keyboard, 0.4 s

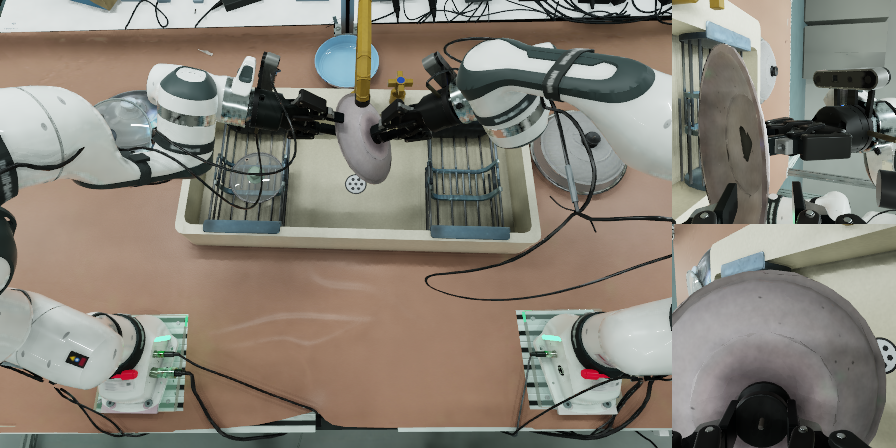R 87 762 468, -77 64 3, 64 77 -2, 37. L -12 713 461, 95 30 -4, 30 -95 2, 43. Camera 1035, -2 95 32, 100 2 0

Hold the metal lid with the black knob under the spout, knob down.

R> s1 x37 L> f1 x40
